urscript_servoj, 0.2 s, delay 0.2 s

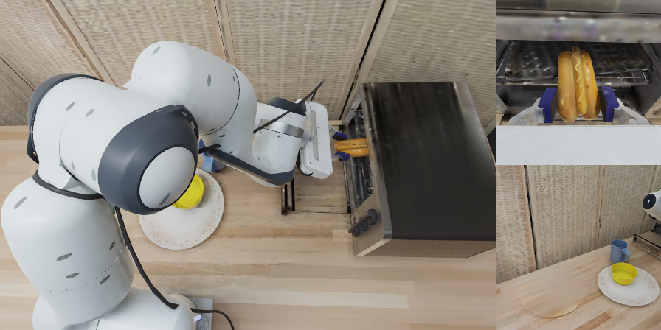R joints -9 23 -28 -127 -101 141 11, 422 -433 166, -1 -88 -47, -100 0 2, 47. Camera -1 -250 919, 44 7 -89, 3 -100 -6
servoj([-0.1625, 0.4006, -0.4922, -2.2203, -1.7560, 2.4563, 0.1956])
rq_move(106)

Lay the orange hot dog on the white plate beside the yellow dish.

servoj([-0.0633, 0.2452, -0.4533, -2.4150, -1.7202, 2.3347, 0.2397])
rq_move(135)
